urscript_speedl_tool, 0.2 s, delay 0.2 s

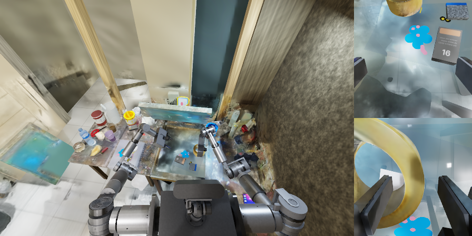R 169 1182 626, 0 100 -1, -17 -1 -99, 40. L -85 1095 675, 68 73 -5, -14 6 -99, 78. Camera 1243, -2 75 66, 100 3 0

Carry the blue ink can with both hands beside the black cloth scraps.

speedl(in_tool([0.111, -0.121, -0.118, 0.18, 0.08, -0.45]), a=5) # right
rq_move(129) # right
speedl(in_tool([0.000, 0.000, 0.000, 0.00, 0.00, 0.00]), a=5) # left
rq_move(5) # left
